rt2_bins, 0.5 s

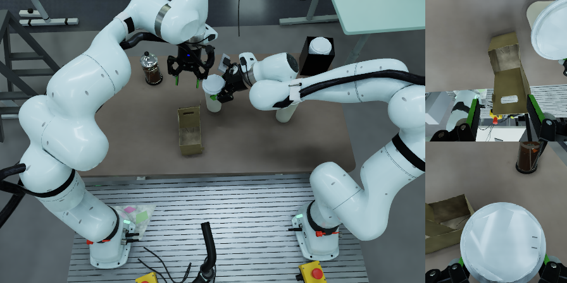R 477 -21 146, 19 74 -64, 97 -25 -1, 80. L 423 76 263, -22 14 -97, -13 -99 -12, 69. Camera -222 -8 1124, 43 0 -90, -3 -100 -1

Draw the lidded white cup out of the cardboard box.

0 131 135 117 129 128 128 139 145 155 128 128 128 129 1
